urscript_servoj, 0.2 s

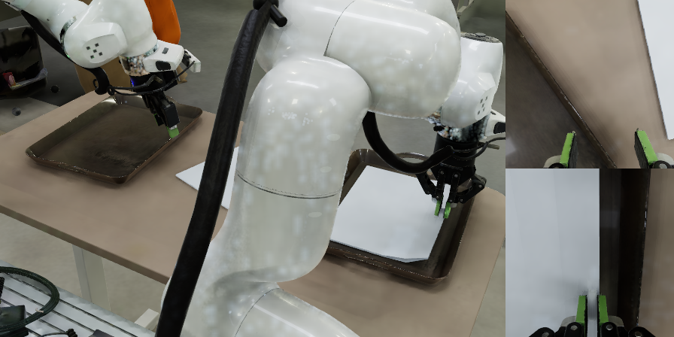R joints -8 14 0 -115 0 128 -9, 587 -489 47, -1 0 -100, 5 -100 0, 9. L joints -17 3 -10 -128 7 147 -5, 533 139 84, 26 -9 -96, -43 -90 -3, 53. Camera -410 -641 704, 74 43 -52, 51 -86 0
servoj([-0.1453, 0.2376, 0.0047, -2.0015, 0.0035, 2.2286, -0.1610]) # right
rq_move(228) # right
servoj([-0.2960, 0.0568, -0.1728, -2.2392, 0.1163, 2.5718, -0.0942]) # left
rq_move(90) # left

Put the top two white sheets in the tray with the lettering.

servoj([-0.1521, 0.2596, 0.0011, -2.0093, 0.0083, 2.2615, -0.1770]) # right
rq_move(247) # right
servoj([-0.3241, 0.1872, -0.1812, -2.0330, 0.1389, 2.4088, -0.1815]) # left
rq_move(114) # left
